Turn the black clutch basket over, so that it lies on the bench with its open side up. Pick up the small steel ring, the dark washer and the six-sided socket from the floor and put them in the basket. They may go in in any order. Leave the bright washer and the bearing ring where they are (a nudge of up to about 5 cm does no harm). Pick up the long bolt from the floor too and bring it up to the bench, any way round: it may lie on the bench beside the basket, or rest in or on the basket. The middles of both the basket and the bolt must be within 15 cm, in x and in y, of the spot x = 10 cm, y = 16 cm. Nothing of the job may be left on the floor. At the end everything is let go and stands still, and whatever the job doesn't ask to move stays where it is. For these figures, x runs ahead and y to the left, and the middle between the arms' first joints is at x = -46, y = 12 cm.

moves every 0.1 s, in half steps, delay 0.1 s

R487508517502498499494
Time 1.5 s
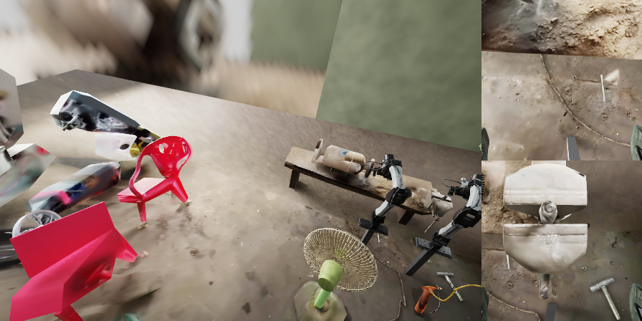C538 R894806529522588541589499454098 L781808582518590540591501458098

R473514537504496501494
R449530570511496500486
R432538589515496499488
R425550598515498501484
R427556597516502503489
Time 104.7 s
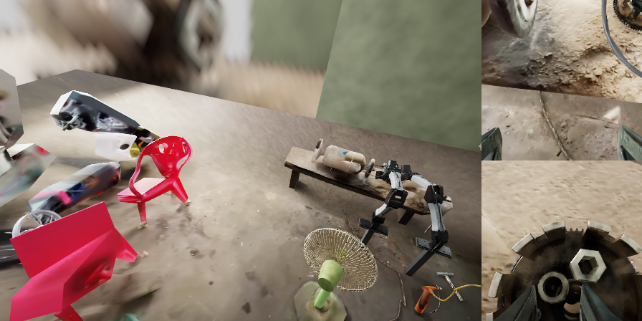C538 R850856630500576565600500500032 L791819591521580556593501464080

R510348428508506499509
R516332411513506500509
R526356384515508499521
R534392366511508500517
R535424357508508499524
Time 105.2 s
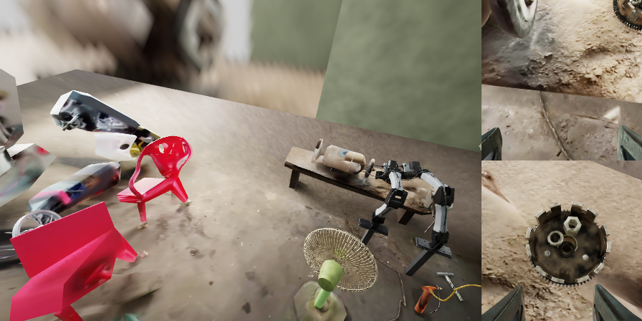C538 R850833613500576565600500500052 L791819591521580556593501464080

R545436360506510500517
R541446385508510499515
R535454409508508499508
R522476443504504499500
R518494468
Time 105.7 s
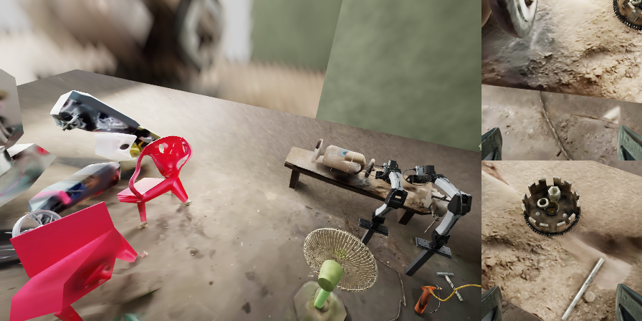C538 R856821590503572569600500496079 L791819591521580556593501464080

R514504480
R513504483
R513502483
R513500483
R513500483
R513500483
R513500483
R513500483
R513500483
R513500483
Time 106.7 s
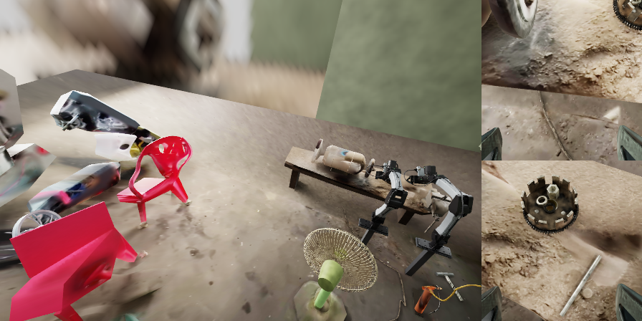C538 R856822589503573569600499496079 L791819591521580556593501464080

R510494488
R507492489
R507492489
R507492489
R507492489
R509492488
R507494491
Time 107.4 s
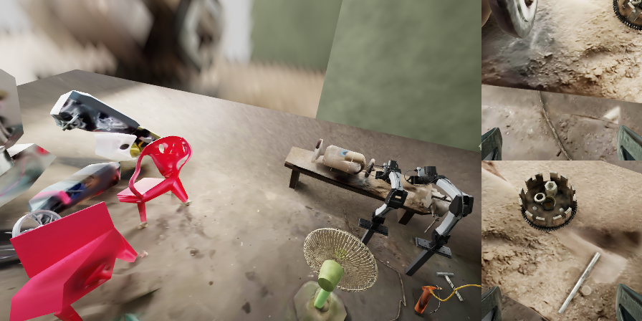C538 R857822588503573568600499496079 L791819591521580556593501464080

R505498496
R503502497
R503504497
R503504497
R503504497
R503502497
R503502497
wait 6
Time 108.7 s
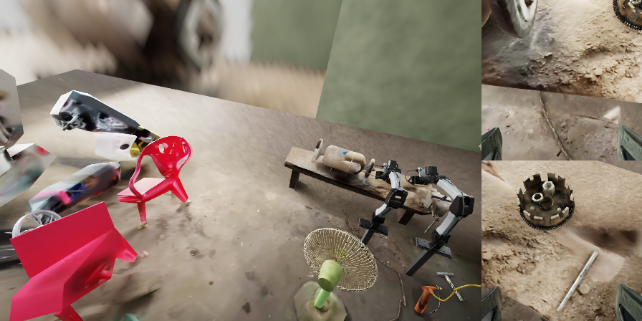C538 R857821587504573569600499495079 L791819591521580556593501464080

hold
hold
hold
hold
hold
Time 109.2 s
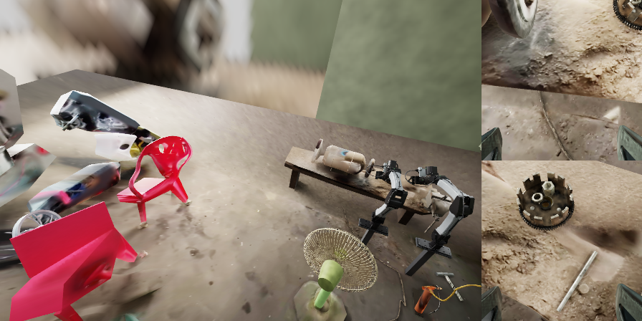C538 R857821587504573569600499495079 L791819591521580556593501464080

hold
hold
hold
hold
hold
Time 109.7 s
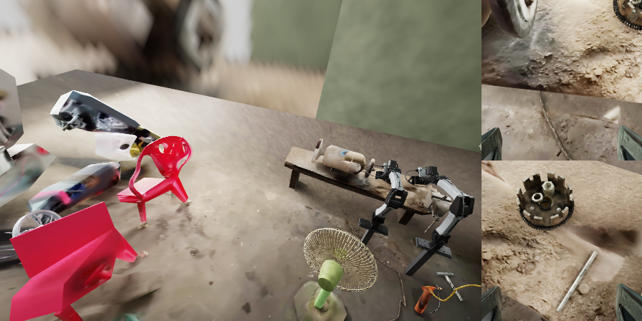C538 R857821587504573569600499495079 L791819591521580556593501464080

done
